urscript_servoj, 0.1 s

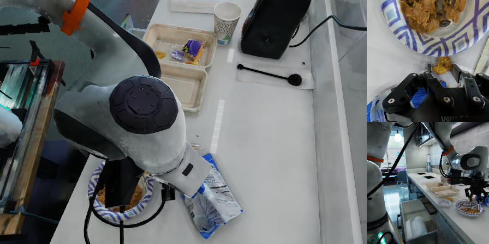R joints -1 21 -18 -120 10 140 -32, 552 -189 11, 0 0 -100, -9 100 0, 42. Camera 587 -308 539, 2 45 -89, 100 -5 -1
servoj([-0.0156, 0.3599, -0.3211, -2.0946, 0.1701, 2.4436, -0.5504])
rq_move(130)

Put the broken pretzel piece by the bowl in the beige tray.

servoj([0.0078, 0.2933, -0.3341, -2.1510, 0.1373, 2.4337, -0.5196])
rq_move(131)
